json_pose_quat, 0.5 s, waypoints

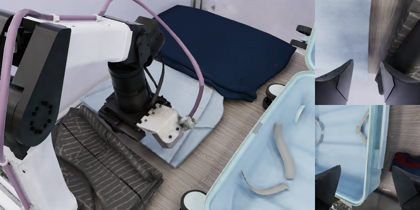R 306 -276 170, 65 47 -60, 13 -84 -52, 88. L 271 410 60, 11 -1 -99, -99 -1 -11, 46. Camera -115 -12 698, 52 46 -72, 65 -76 -1
{"right": {"position": [0.306, -0.276, 0.170], "rotation": [0.277, -0.892, 0.035, -0.354], "gripper": 0.088}, "left": {"position": [0.271, 0.410, 0.060], "rotation": [0.036, -0.708, 0.704, -0.042], "gripper": 0.046}}

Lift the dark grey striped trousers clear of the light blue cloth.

{"left": {"position": [0.280, 0.412, 0.034], "rotation": [0.041, -0.706, 0.706, -0.043], "gripper": 0.045}}
